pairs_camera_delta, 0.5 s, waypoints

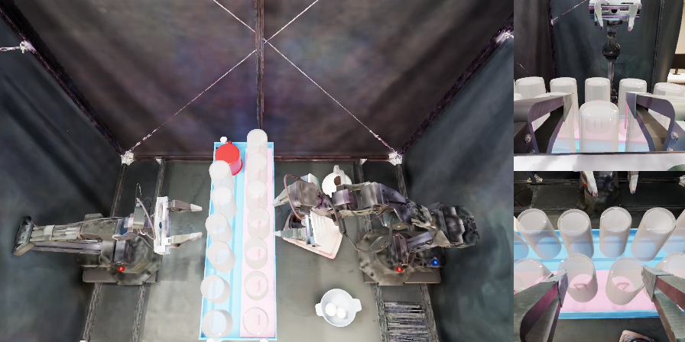R 46 108 703, -81 26 53, -2 -91 42, 63. L -158 135 823, 99 -13 -11, 7 90 -43, 62. Camera 1213, -1 -43 -90

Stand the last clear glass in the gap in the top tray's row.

R: position x=+0 y=+0 z=+0 rotation rx=+0.0 ry=+0.1 rz=-0.1 grip=+1 | L: position x=-41 y=+1 z=-4 rotation rx=-0.3 ry=-0.2 rz=+0.4 grip=+1
